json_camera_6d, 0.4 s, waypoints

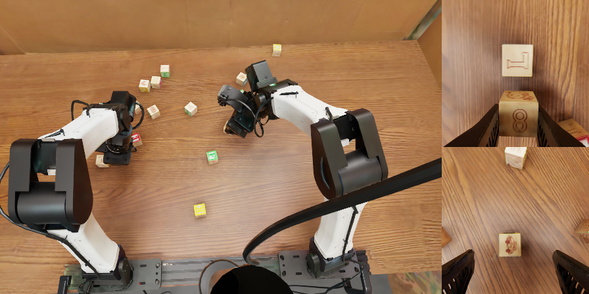R 40 -82 857, -45 16 88, 43 -82 37, 80. L -305 29 836, -33 39 86, -5 -91 40, 30. Camera 815, 1 -42 -91
{"right": {"position": [0.040, -0.082, 0.857], "rotation": [-0.782, -0.548, -0.297, 0.434, -0.821, 0.372], "gripper": 0.080}, "left": {"position": [-0.305, 0.029, 0.836], "rotation": [-0.943, -0.094, -0.319, -0.045, -0.914, 0.402], "gripper": 0.030}}

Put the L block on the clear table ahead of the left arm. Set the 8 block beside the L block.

{"right": {"position": [0.047, -0.074, 0.862], "rotation": [-0.776, -0.568, -0.274, 0.453, -0.804, 0.385], "gripper": 0.078}, "left": {"position": [-0.312, 0.039, 0.843], "rotation": [-0.940, -0.104, -0.325, -0.054, -0.895, 0.443], "gripper": 0.000}}
